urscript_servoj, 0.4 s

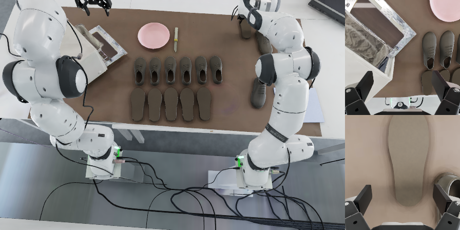R joints 8 42 -9 -72 6 126 1, 797 -376 81, 20 -1 -98, 0 -100 1, 88. L joints -4 2 1 -90 -2 89 1, 555 409 332, -8 -3 -100, 0 -100 3, 88. Camera -180 20 1085, 33 2 -94, 6 -100 0
servoj([0.1355, 0.7253, -0.1539, -1.2501, 0.0969, 2.1915, 0.0179]) # right
rq_move(2) # right
servoj([-0.0674, 0.0395, 0.0089, -1.5658, -0.0401, 1.5475, 0.0120]) # left
rq_move(1) # left

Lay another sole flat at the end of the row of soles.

servoj([0.0900, 0.8683, -0.1373, -1.0513, 0.1190, 2.1436, -0.0232]) # right
rq_move(0) # right
rq_move(0) # left
